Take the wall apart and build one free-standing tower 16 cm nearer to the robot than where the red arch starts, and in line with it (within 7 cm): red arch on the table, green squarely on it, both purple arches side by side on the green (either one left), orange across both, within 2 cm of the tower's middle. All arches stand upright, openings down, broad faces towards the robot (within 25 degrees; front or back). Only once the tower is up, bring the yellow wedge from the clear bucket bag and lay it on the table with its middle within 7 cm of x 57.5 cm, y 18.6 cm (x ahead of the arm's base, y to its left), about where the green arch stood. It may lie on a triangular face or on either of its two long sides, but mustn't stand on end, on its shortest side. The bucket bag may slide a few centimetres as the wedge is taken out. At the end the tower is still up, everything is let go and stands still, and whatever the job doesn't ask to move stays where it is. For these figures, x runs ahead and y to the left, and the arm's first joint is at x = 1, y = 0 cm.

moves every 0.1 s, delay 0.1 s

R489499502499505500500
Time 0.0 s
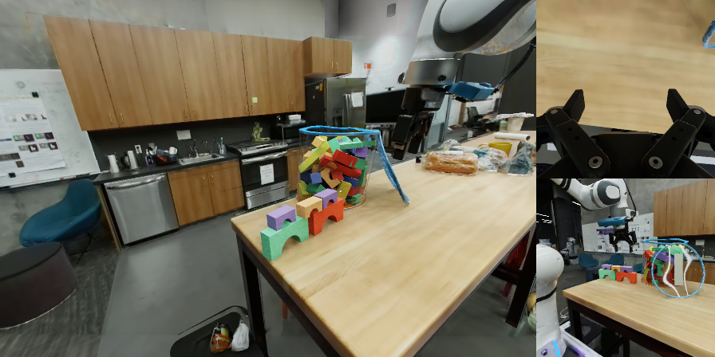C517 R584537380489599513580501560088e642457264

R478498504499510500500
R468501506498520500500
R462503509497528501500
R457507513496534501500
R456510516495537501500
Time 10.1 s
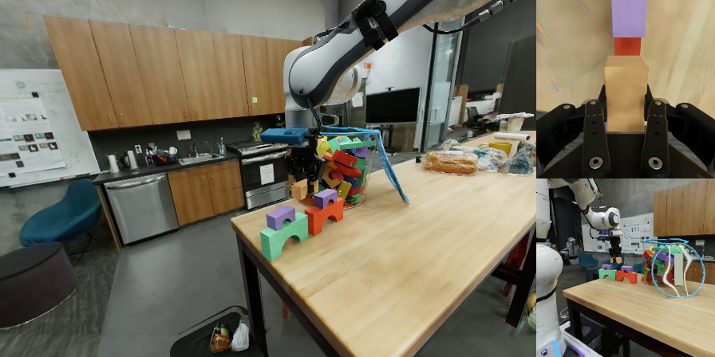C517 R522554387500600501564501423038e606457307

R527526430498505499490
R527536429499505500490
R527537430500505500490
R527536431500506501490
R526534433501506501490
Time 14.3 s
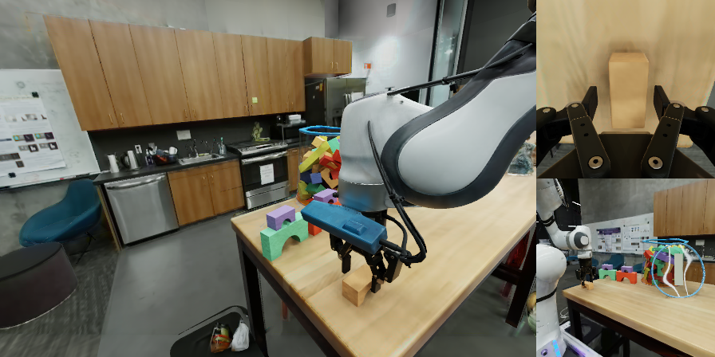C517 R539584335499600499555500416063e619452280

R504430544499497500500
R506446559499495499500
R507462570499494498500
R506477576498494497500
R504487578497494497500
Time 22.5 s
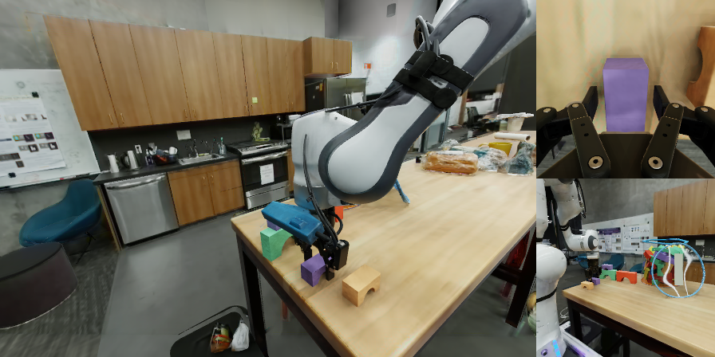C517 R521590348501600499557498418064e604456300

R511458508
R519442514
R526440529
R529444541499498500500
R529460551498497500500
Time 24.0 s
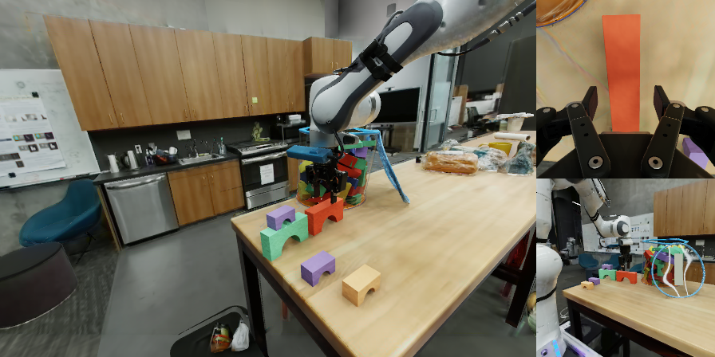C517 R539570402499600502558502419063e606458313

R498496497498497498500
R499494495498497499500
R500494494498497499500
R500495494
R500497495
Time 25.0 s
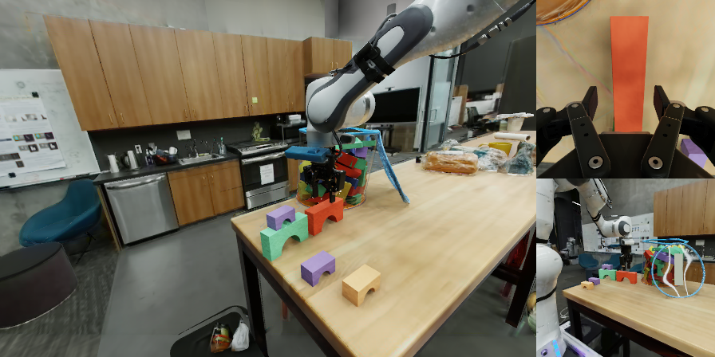C517 R538570402501600500561499421063e605459315

R500499498
R500500498
R500500498
R500501498
R501501498
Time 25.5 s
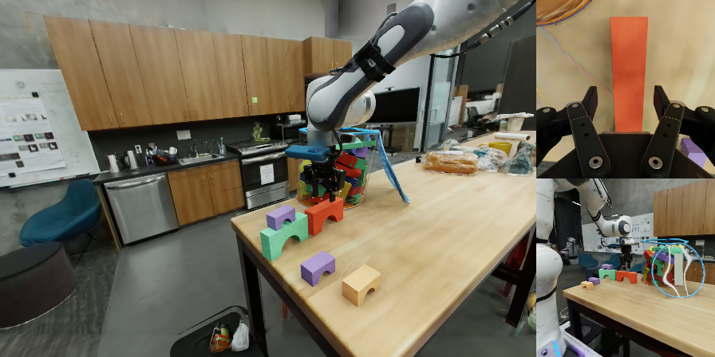C517 R538570402500600499560499420063e605459315

R501501498
R501511499
R501520499
R500527500
R497531503
R495529506
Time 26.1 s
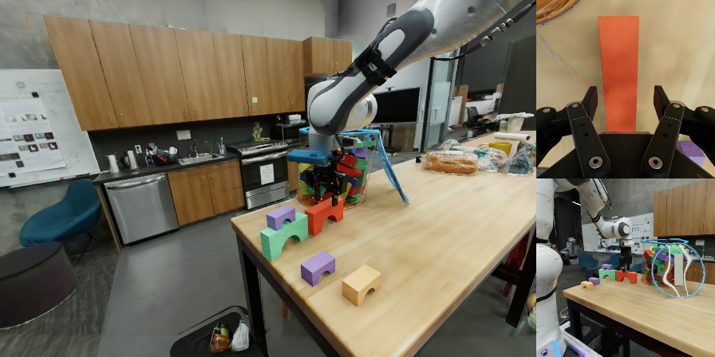C517 R539573400501600498560497420063e605459315

R495526508
R494519509503500501460
R494513509503500501460
R494508508503500501460
R495506508503500501460
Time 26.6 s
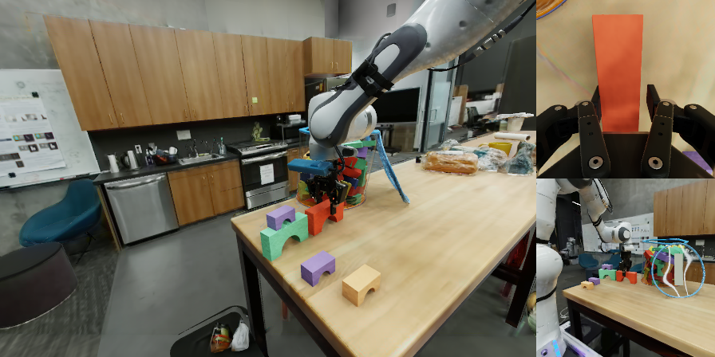C517 R539579400501600497560497420044e604461317

R495506508503500501461
R496506508503500501465
R503498506502500500465
R511489504502500500465
R524483486501501500490
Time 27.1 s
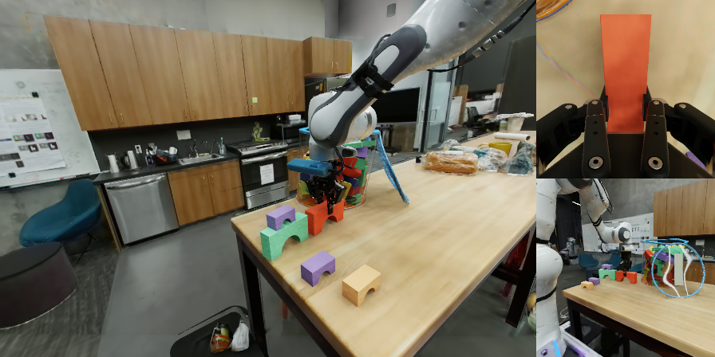C517 R539579401500600499560499420035e604460317

R536477469501502500490
R542479447
R544481433501502500490
R544488425501503501490
R542494422501504501490
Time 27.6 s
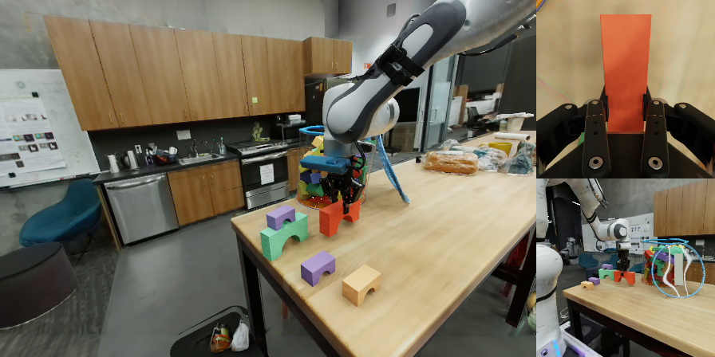C517 R550576390502600499559498419035e610456306

R535503433501503501490
R528511445502503501490
R517509465502503502490
R509505480502503501490
R503499490501503501490
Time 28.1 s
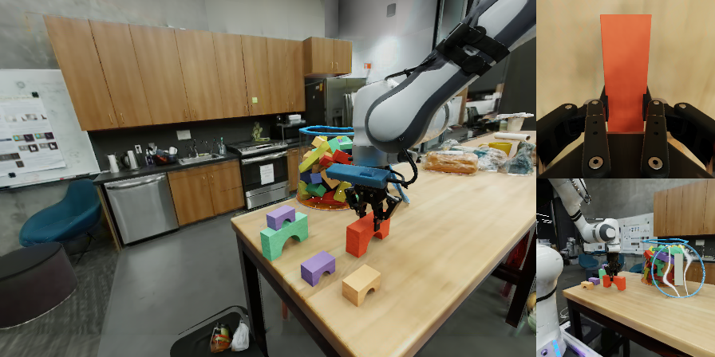C517 R561579371501600499558498418035e619452290

R499496495
R498495497
R498496497
R499496497
R500497498
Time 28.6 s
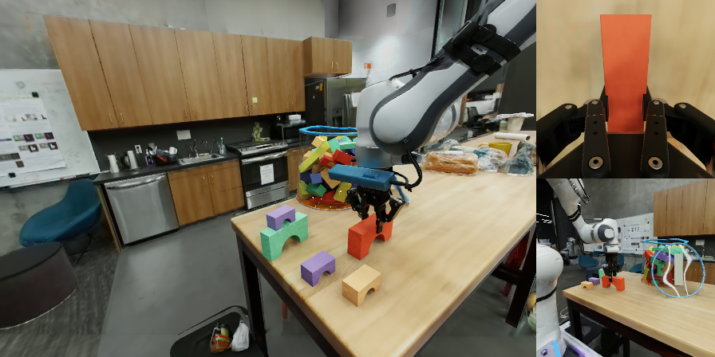C517 R561579369501600499557499418035e620452288

R502499499
R503500500
R503501501
R501501501
hold
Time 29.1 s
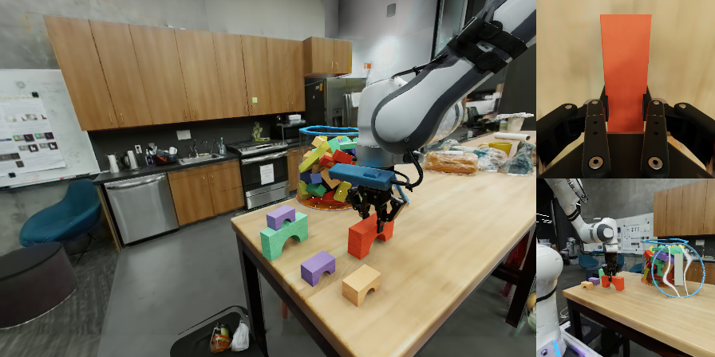C517 R561578369500600500555500417035e621452287

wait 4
R499502501499499500490
R499504501498499500490
R499505501
R499507501
R499506502
R499505502
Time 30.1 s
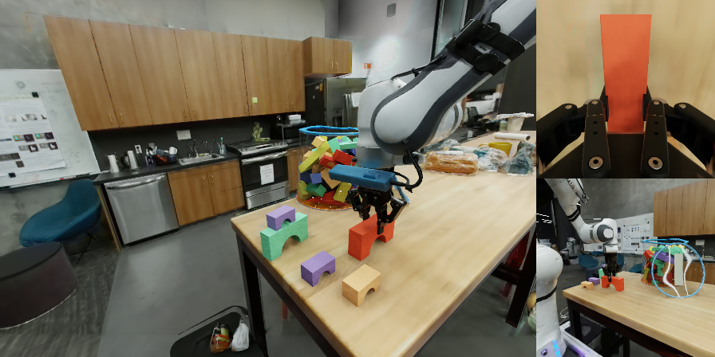C517 R561579368501600499555499417035e620452287

R499504503499498500529
R498503503499498500529
R498502503499498500529
R498502503499498500520
R497489501499499500511
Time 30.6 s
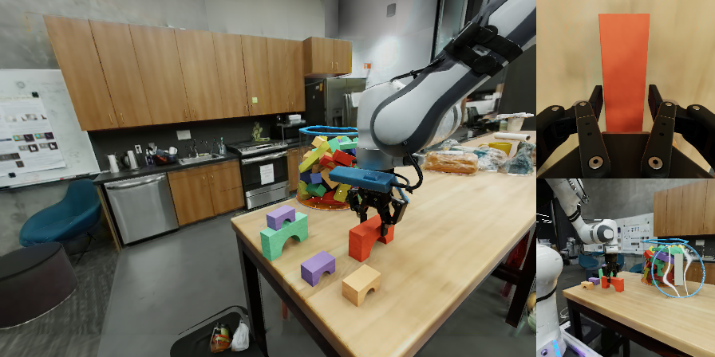C517 R561580368501600498556498417058e620452288

R496476498
R486458494
R478443490
R460442491500498500500
R447447494500497499500
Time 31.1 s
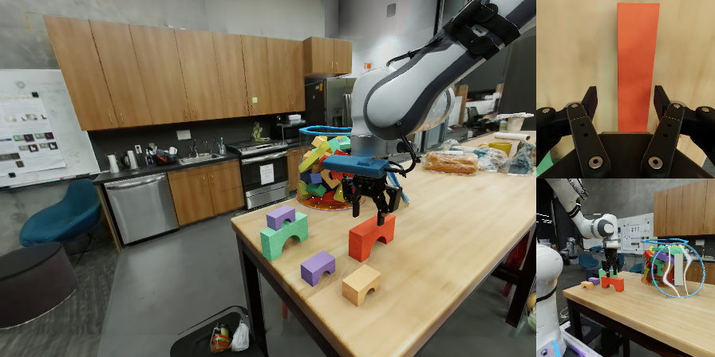C517 R556570369500600498557499418064e620452286

R437464500500497499500
R431479505499498498500
R428492512498498498500
R426500516498498497500
R426503520498498496500
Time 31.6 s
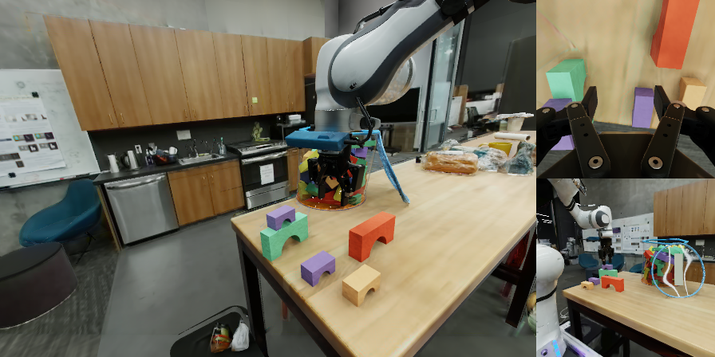C517 R530557370496600500563503422064e614453292

R425503521499498496500
R429506520499499496500
R434510519500499496500
R455508514500500496500
R475505509500501495500
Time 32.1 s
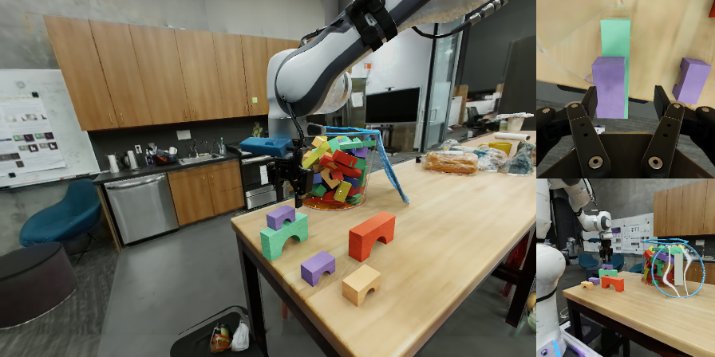C517 R506560375496600500566502425064e602458308

R490500505500502495500
R498495502501502496500
R501494500502502496500
R503494499502502496500
R502496498501502497500
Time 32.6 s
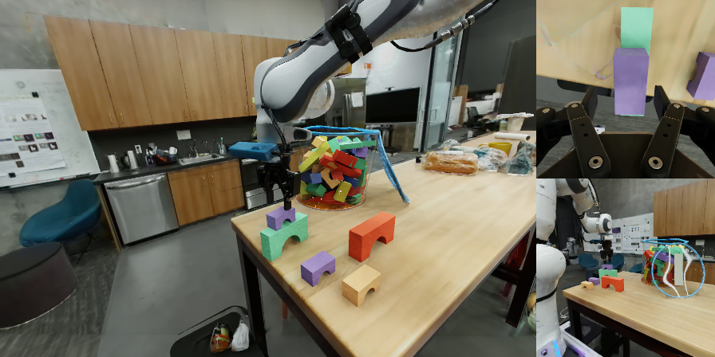C517 R502561377499600499566500425064e597461313

R501497499
R501499500
hold
R502501501
hold
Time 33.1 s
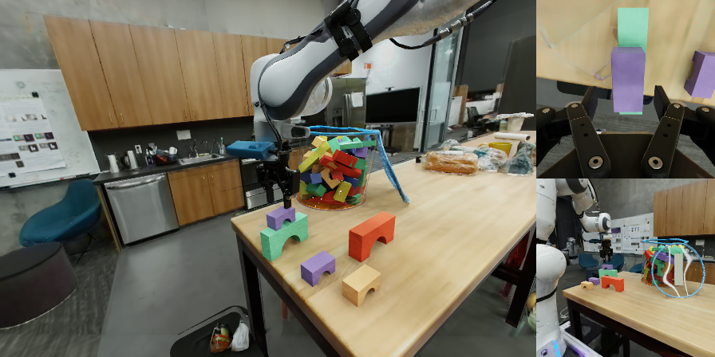C517 R502560377500600499565500424064e597461313

hold
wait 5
R500511499
R500520500
R499527501
R498531502
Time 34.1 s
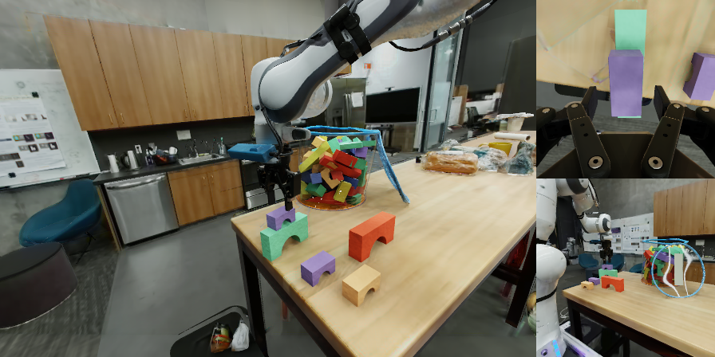C517 R503563377501600498565498424064e596461313

R497527503
R497522503
R497514503503500502460
R497507503503500502460
R497503502503500502460
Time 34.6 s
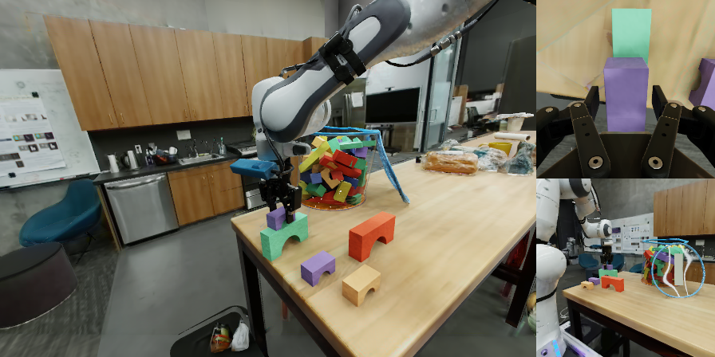C517 R503571377502600498566497425055e594463316

R497501502502500502460
R497501502502501502460
R497501503502501502464
R501494503502501502464
R504486503501500501464
